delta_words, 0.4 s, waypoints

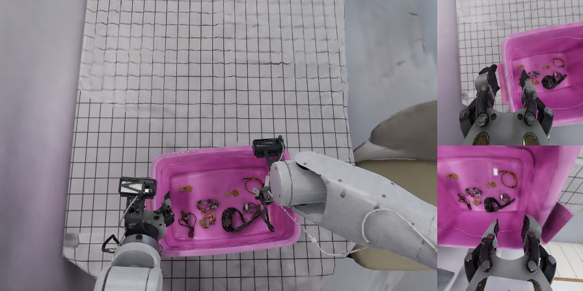R 163 823 74, -3 100 0, 99 3 11, 50. L -113 783 68, 3 71 71, 100 0 -5, 45. Camera 996, 4 97 23, 100 -4 0

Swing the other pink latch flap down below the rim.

R right 0 open 1 L right 1 down 11 away 3 tipaway 1 ccw 1 open 1
